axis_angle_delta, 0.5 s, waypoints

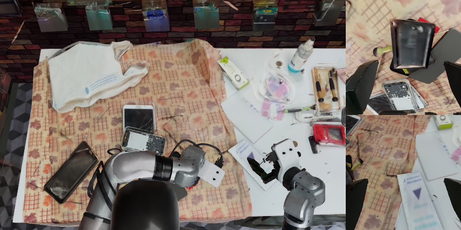R 242 -289 179, 72 37 -59, 41 -91 -8, 82. L 231 -94 92, 9 -3 -100, -85 52 -9, 76. Camera -5 -28 1027, 40 -2 -92, -4 -100 0

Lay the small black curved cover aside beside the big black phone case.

right position: 0.0 0.0 0.1; rotation: -0.32 -0.93 -0.17 0.2
left position: 0.4 0.3 -5.2; rotation: -0.87 0.49 0.00 4.9; gripper: 8.2
